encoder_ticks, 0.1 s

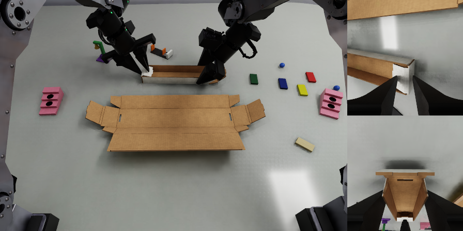R joints 15 135 93 -37 -30 -68, 430 -79 17, 4 53 -85, -100 6 -1, 54. L joints -15 136 105 -51 24 -14, 440 90 32, 0 -43 -90, 5 90 -43, 24. Camera -88 8 471, 62 -1 -78, -2 -100 0
2222,3579,3104,1631,1706,1278,54,1872,3598,3242,1465,2321,1885,24

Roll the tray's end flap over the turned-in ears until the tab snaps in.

2226,3578,3102,1635,1705,1280,52,1843,3622,3281,1427,2233,1864,23
